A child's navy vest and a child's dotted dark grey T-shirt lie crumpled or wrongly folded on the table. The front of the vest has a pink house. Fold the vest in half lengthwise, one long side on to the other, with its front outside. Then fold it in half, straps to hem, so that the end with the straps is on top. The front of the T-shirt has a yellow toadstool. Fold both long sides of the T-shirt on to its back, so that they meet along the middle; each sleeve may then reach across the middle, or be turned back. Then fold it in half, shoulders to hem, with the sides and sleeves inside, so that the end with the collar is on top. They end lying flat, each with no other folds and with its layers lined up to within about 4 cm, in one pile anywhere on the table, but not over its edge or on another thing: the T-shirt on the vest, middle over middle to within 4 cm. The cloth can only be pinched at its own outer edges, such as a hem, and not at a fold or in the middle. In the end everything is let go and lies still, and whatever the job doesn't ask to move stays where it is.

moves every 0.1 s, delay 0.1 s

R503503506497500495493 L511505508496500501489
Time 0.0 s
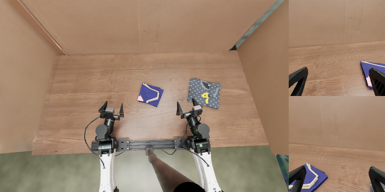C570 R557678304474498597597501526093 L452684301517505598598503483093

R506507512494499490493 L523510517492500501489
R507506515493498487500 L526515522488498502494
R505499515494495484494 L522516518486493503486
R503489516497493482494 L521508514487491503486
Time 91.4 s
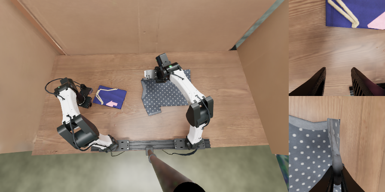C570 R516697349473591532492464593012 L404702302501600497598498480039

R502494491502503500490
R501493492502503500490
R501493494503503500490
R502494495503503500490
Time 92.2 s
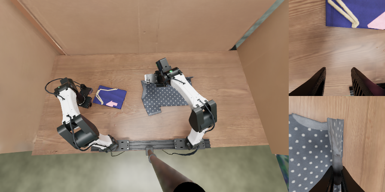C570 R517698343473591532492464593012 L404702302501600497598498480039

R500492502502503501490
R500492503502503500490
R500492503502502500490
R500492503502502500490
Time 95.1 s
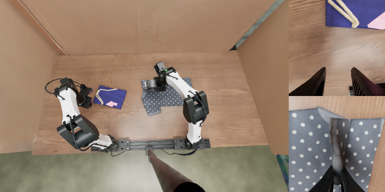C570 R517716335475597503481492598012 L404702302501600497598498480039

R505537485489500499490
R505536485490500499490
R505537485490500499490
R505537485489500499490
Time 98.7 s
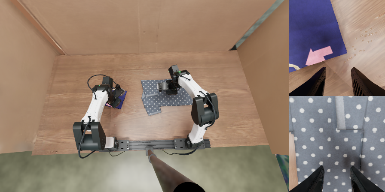C570 R539720329480598499491499600039 L449711308508600501579495439039

R541485501509503495500 L545505493503509497500
R533485501509502495500 L535504494502506497500
R532484501509502495500 L534504490502506497500
R534484501509502495500 L536504488503507497500
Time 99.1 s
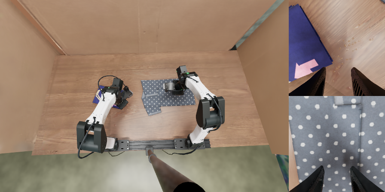C570 R550719330482598505496494600039 L461712307509600502573495431039

R541484501509503495500 L543504485503510496500
R533485501508502495500 L533503488502507497500
R532485500508502495500 L533502488502507497500
R534484500508502494500 L536502487503508496500
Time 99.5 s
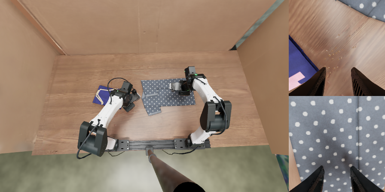C570 R561717330485598511501489599039 L472714303511599503565495424039

R541483500509503494500 L542502485503511496500
R533484501508502494500 L532501487502508497500
R532484500507501494500 L533502489502508497500
R534485499507502494500 L537503490502509497500
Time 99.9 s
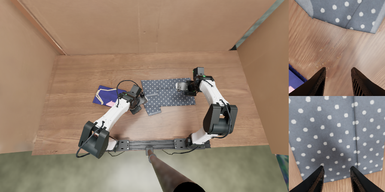C570 R572716330489598517505484599039 L484714300514599505555496417039

R541484499508503494500 L543505489502511497500
R532484499507502494500 L533506492500508498500
R531484499507501494500 L534507497501507498500
R534484499508502494500 L540506501502508497500
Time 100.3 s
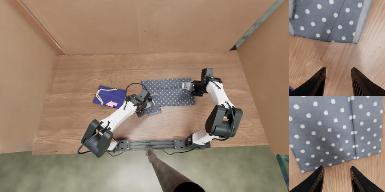C570 R583714330492597522510479597039 L495717297516599504545496411039

R541484499508503493500 L549506502503511496500
R531485498507502494500 L538503502503508496500
R529485498506502494500 L538505502503508496500
R533484498507502494500 L541506502503509496500
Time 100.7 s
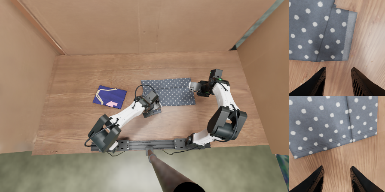C570 R594713331496596527513474596039 L506720296518598504536497407039

R537483499507503494500 L546509501503511496500
R531483499507502494500 L538507500502509497500
R525482501507501494500 L525503501502506497500
R522481502507501495500 L516498503502503497500
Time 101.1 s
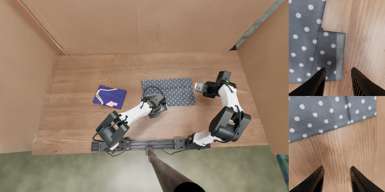C570 R605712330501595531517470594039 L516723296520598503527498404039

R521481502506501495500 L512497503502502497500
R518481503506501495500 L511497503501502497500
R515481506507500495500 L511497503501502497500
R514481506507500496500 L511497502501502498500
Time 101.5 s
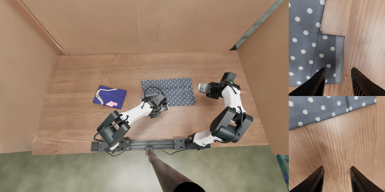C570 R611712329504595532519468593039 L517724296521598504527498404039

R513481506506500496500 L509497501
R512481506506500496500 L505499500
R511480507506500496500 L502500500
R512480507506500496500
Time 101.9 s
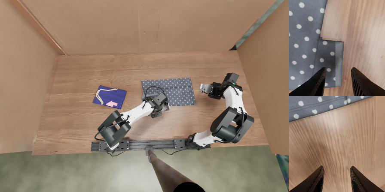C570 R614712328505594534520466592039 L520723296522597504526498403039

R509481508506500497500
R507481509506499497500
R505481510506499497500
R504481509505499497500
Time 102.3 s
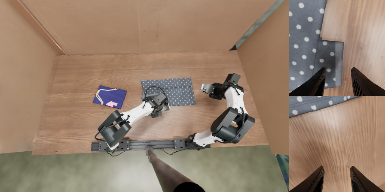C570 R615712328506594534520466592039 L520723297522597504525498403039

R505481509505499497500
R505481509505499497500
R503485506504499497500
R501489503503500498500
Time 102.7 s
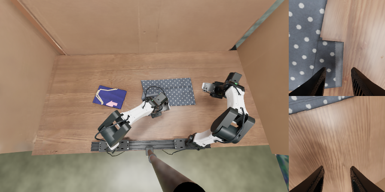C570 R616709330507593536519463591039 L520723297522597504525498403039

R500492501
R501493501
R500497501
hold
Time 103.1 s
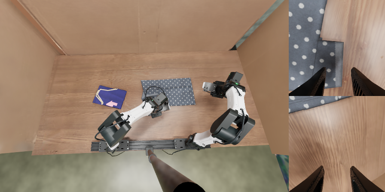C570 R617707330508592538518461590039 L520723297522597504525498403039

hold
hold
L502506500500500500486
L503511499500501500486
L503515498500501500493
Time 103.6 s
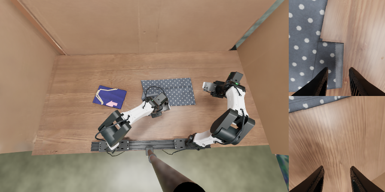C570 R617707331508592539518460590039 L521724297523597505525499403029

L500514496
L497515494
L494514492498500503500
L491516492497500503500
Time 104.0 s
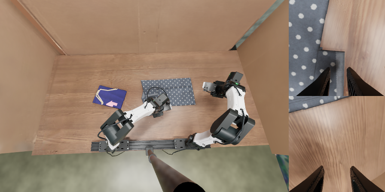C570 R617707331508592539518460590039 L524725298525597506524500403026

L490517492497499503500
L489518492497499503500
L488518491497499504500
L488515491497499504500
